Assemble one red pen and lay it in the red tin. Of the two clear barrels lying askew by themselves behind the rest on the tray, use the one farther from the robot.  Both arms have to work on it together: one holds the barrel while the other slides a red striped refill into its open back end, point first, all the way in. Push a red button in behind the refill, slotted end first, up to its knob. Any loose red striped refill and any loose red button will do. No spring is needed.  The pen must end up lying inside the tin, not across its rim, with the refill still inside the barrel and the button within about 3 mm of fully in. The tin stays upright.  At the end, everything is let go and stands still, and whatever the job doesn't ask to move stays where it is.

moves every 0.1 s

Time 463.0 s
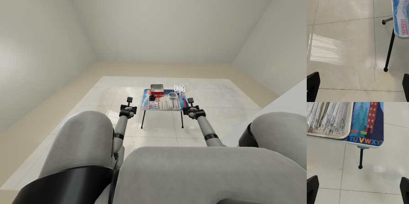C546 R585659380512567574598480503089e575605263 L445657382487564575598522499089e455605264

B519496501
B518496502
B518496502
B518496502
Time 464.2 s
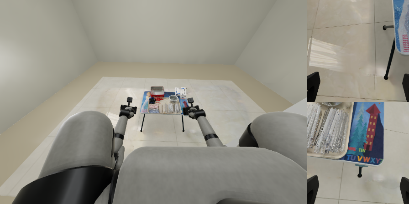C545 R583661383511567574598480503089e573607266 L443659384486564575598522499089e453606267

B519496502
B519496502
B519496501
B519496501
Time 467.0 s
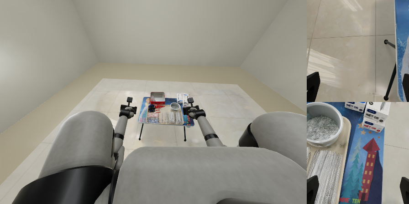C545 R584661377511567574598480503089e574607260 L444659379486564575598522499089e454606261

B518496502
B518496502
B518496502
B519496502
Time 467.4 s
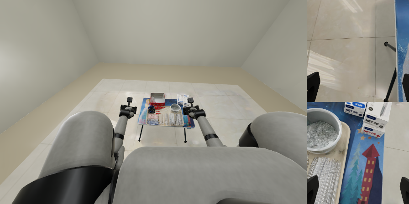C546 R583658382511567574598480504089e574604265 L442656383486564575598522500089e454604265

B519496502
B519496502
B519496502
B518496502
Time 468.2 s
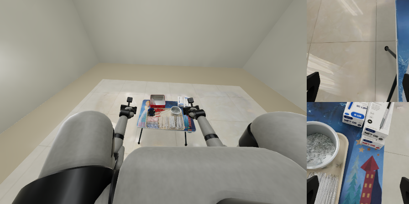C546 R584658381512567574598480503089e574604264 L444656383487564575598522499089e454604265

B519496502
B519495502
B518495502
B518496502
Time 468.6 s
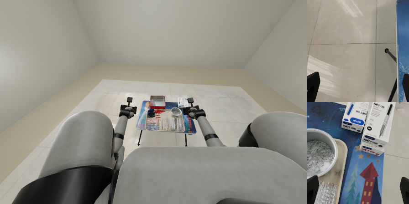C545 R581658382510567574598480504089e572604265 L440656381485564575598522500089e452603264

B518496502
B519496502
B519496502
B519496502
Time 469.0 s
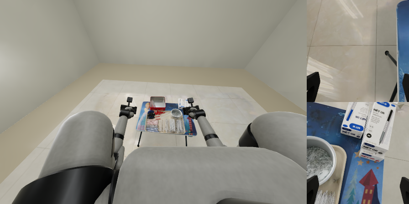C545 R582656383511567574598480504089e572601266 L441654384486564575598522499089e452601266

B519496502
B519496502
B518496501
B518496501
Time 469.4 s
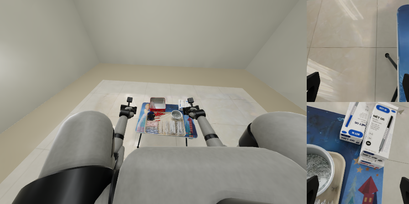C546 R584659384511567574598480503089e574605267 L443657384486564575598522499089e454605267

B518496502
B519496502
B519496502
B519496502
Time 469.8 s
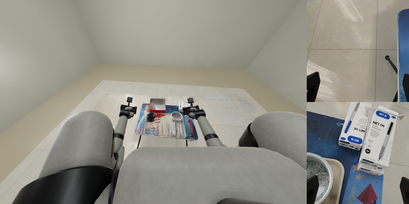C546 R581658383512567574598480502089e570604266 L440656385487564575598522498089e450604267

B519496502
B518496502
B518496502
B518496502
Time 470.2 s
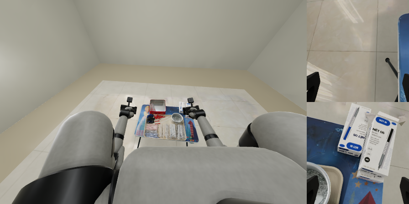C545 R583658382512567574598480503089e573604265 L442656383487564575598522499089e453604266

B519496502
B519496502
B519495501
B519495502
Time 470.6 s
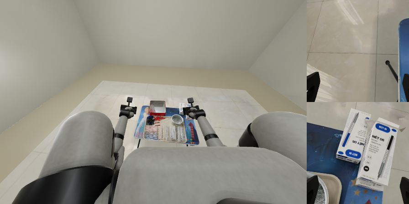C546 R584659386511567574598480503089e574605269 L443657387486564575598522499089e454605269

B518496502
B518496502
B518496502
B519496502
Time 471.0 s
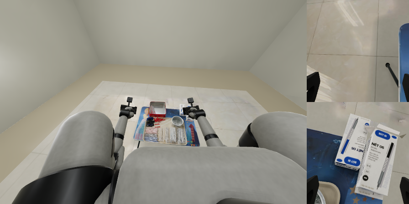C545 R589660383511567574598480503089e579605266 L448658384486564575598522499089e459605267

B519496502
B519496501
B519496502
B518496502
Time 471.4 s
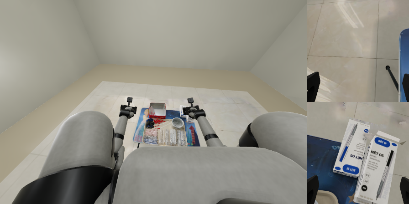C546 R587658382511567574598480503089e577604265 L447656383486564575598522499089e457604265

B518496502
B518496502
B519496502
B519496502
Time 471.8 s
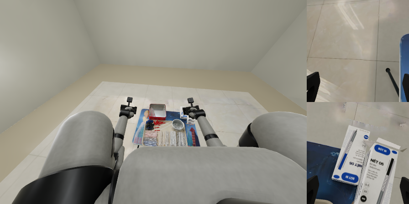C545 R582654388511567574598480503089e572600271 L441652388486564575598522499089e452600271

B519496501
B519496502
B518496502
B518496502
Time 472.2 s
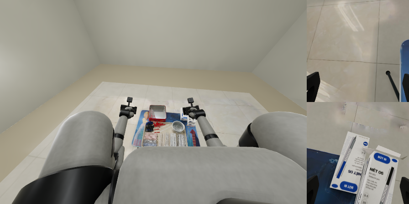C546 R584659381512567574598480502089e574605264 L444657383487564575598522498089e454605266

B518496502
B519495502
B519495502
B519495502
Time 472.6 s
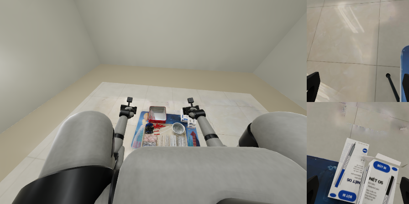C545 R584659385511567574598480503089e574605268 L443658386486564575598522499089e454605268

B519496501
B518496501
B518496502
B518496502
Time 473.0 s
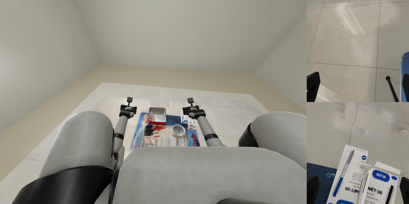C545 R582658385511567574598480504089e574604268 L442657385486564575598522500089e454604267

B519496502
B519496502
B519496502
B519496502
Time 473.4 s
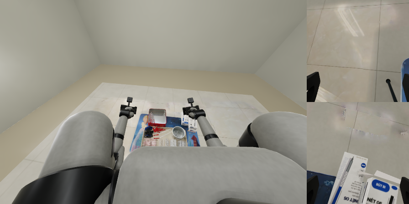C546 R586662384511567574598480504089e577608267 L445660385486564575598522500089e457608267

B518496502
B518496502
B518496502
B519496501
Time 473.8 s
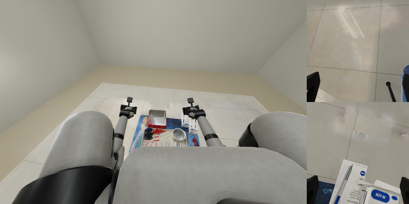C546 R585661379512567574598480502089e574607262 L444659382487564575598522498089e454607264

B519496502
B514497501
B509498501
hold
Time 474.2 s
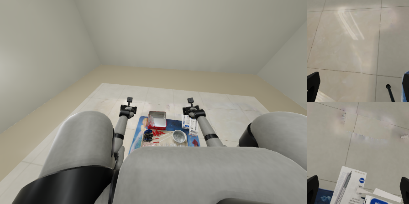C545 R581661384511567574598480504089e573606266 L441659384486564575598522500089e452606266

hold
hold
hold
R491502493497493498500 L502501492497505502500
R482504486494486495500 L504501484494511504500
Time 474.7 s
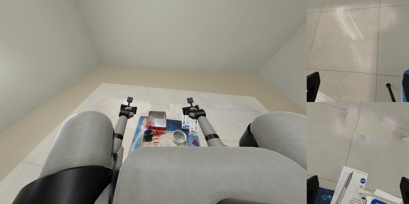C545 R579660383507567573597478510089e575606266 L442658383489565575597523494089e450606265

R478506482492483494492 L503502480492513505494
R481508480491483494492 L501506477491512505494
R482506481492483494491 L502505478491513505494
R481504482492483494495 L502504479492513505500
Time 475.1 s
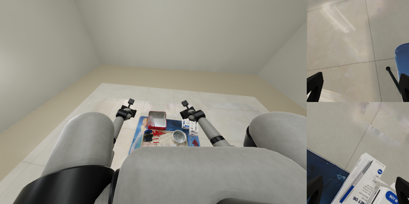C545 R569663375496576565590474536077e583603263 L444658375498573568593527474081e441603261

R481503484493484493493 L501504479492512505495
R482501485493484493495 L502505478491512505500
R481502484493483494493 L502504478491513505495
R482502485493483494495 L500502479492513506500
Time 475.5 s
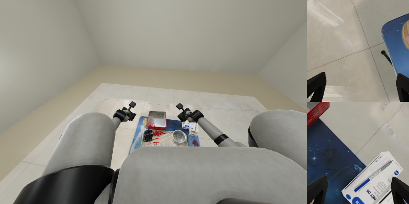C545 R560665368488583555576472559068e589598264 L446660367505581559584528454075e432597258

R483502485493483494493 L499501480492513506495
R482501485493484494495 L501501480492513506500
R483501485493484493493 L500499483493513506494
R482501485493483493495 L500499483493513505500
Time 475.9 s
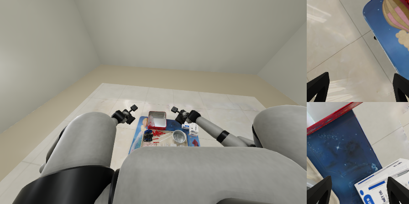C545 R551666360483589542556474578059e594592269 L448661358510587548572527437067e424590258

R483501486493484494493 L500499483493513505495
R485502487493484494495 L500498483493513506500
R485503486493484493493 L501498484493513506495
R483502485493484493495 L501498484494513505500
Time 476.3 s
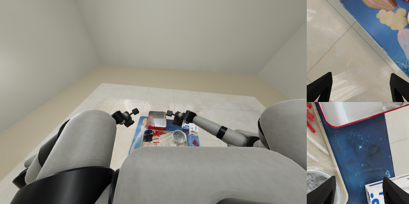C545 R544668353483594528534479592050e595586274 L449662350511593536558523422061e418582259

R481501486493484494493 L501497484494513505495
R480501487493484495495 L501498483493513505500
R479501488493483495493 L501498485493513505495
R478501487493483495495 L501497485494513505500
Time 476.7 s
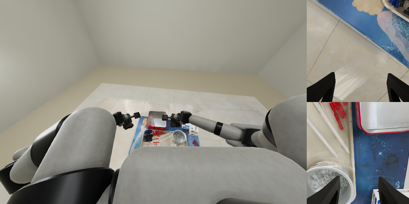C545 R536670346486598513511488599040e592582281 L450663342511597523541517410055e415576260

R478501487494483495493 L502497485494513505495
R477501487494483495495 L502498484493513505500
R479506488494483494494 L501498484493513505495
R480511490495482494500 L502497485493513505500
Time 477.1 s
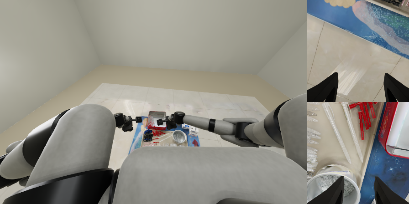C545 R529672340493600502486497599032e587579287 L452663334507599511523509403048e413570262

R485522494498483495500 L502498486494513505494
R490527497500485496500 L502498488495511504500
R494524497500489497500 L500498491496508503500
R493521495499493498500 L500497494497506502500
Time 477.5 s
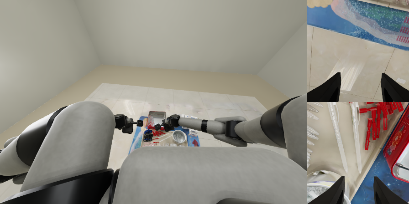C545 R526682339499600500469499595031e580581289 L453663329504600502510502400043e413568263

R493518496500495499500 L500498496498505502500
R493516496500496500500 L500498496498505502500
R494513497 L500499496498504501500
R495511499501498500500 L500499498499503501500
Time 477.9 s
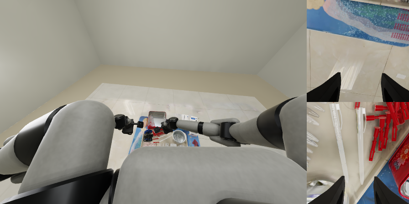C545 R525688338500600499465501594031e577584289 L454663327502600499504499400043e413567264

R495508501 L499499498
R495507501 L500499497499503501500
R495507502501498501500 L500499498499503501500
R496507502 L500499498499503501500
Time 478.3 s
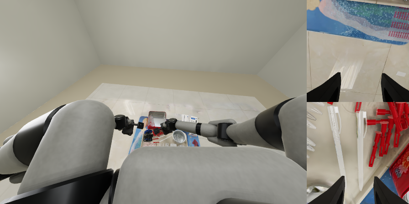C545 R524691338501600500463501593031e575585289 L454663325501600498501498400043e413566264

R497506501 L499499499
R497503502
R497501502
R497500503
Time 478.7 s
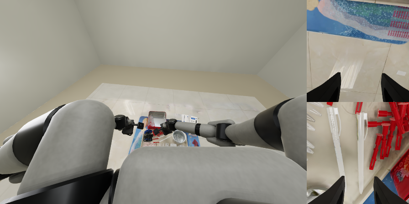C545 R524692337500600500463501593031e574586289 L454663325501600498500498400043e413566264

R497500502
R498500502
R498500502
R498500501
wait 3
R500505500500499499485
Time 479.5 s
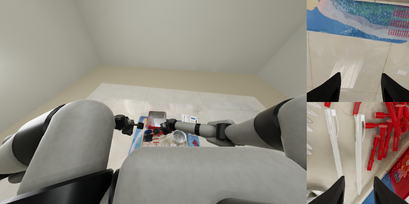C545 R523692338500600500462500593027e573587289 L454663325501600498500498400043e413566264

R499511499500499500485
R497514498500499500493
R497514497
R495513498
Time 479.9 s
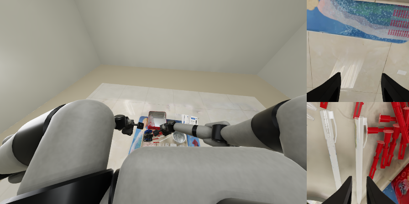C545 R523698338501600501461500592015e569589289 L454663325501600498500498400043e413566264

R496512499
R497507499500499501500
R497507498
R498507499
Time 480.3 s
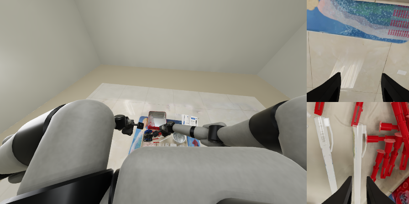C545 R522701338500600501460499592015e566590288 L454663325501600498500498400043e413566264

R499508498
R498505498
R498505500
R498505500
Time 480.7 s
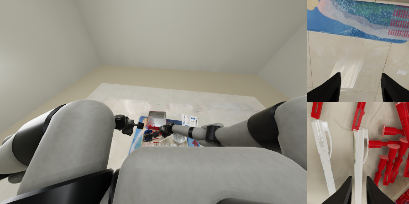C545 R522703337500600501460499592015e564591288 L454663325501600498500498400043e413566264

R499505499
R499504499
R499503500
R499502500
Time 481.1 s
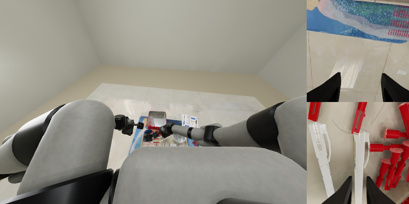C545 R522705337500600501460499592016e563592288 L454663325501600498500498400043e413566264

R499501500500499500491
R499501499500499500491
R499498499
R501499499
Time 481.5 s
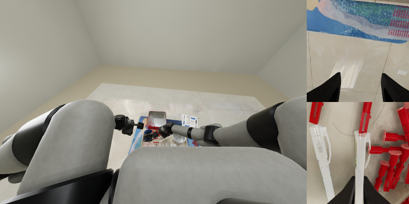C545 R521705337499600501459499591009e563592288 L454663325501600498500498400043e413566264

Re498500501
hold
R503500499
R502499500
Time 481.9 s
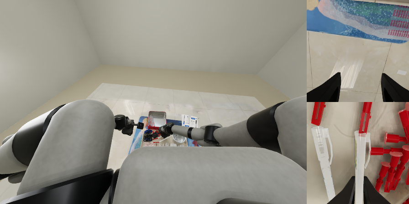C545 R521705337499600501459499591009e563591288 L454663325501600498500498400043e413566264

hold
hold
R501485500
R501470500
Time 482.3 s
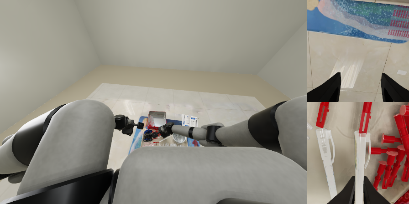C545 R519700336498600501459498591009e566590288 L454663325501600498500498400043e413566264

R504470502
R509471503
R509469497
R505475497500501499500
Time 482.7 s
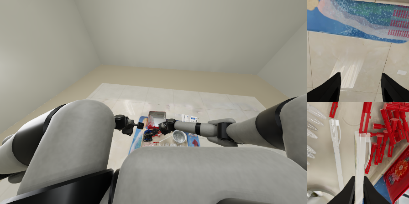C545 R520687337498600502459497591009e576584289 L454663325501600498500498400043e413566264

R508478499504502500500
R511479496506503500500
R513485494511504502500
R515490496515505503500
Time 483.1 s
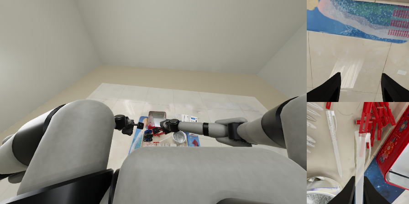C545 R522678337496599516464484592009e583581287 L454663325501600498500498400043e413566264

R517496492516505502500
R516500488516505502500
R514499489516505503500
R514498490517505503500
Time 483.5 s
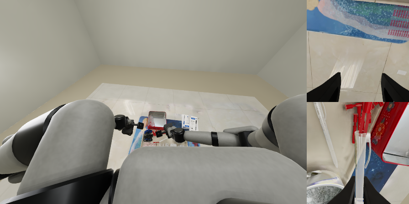C545 R528676335493591541472459587009e590583279 L454663325501600498500498400043e413566264

R513498491515505502500 L515500500
R511500490512504502500 L530500500
R509498494511504502500 L540499501
R511497496511504502500 L540498503
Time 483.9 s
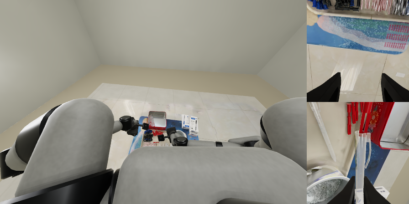C545 R531675332493582557478443579009e593587271 L464663324500600497499497400043e416571267

R511496498512504502500 L538498504
R511497496511504502500 L538499503
R510498494511504502500 L537500503
R510497495512504502500 L535500502
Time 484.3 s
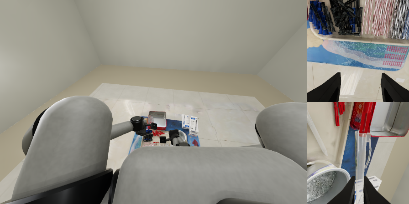C545 R535673331493571570485430569009e595590264 L478663324500600497499497400043e423577271

R510498495512504502500 L536500502
R510498495512504502500 L536499503
R509498495512504502500 L537500503
R509499494511503502500e498514469 L537500503
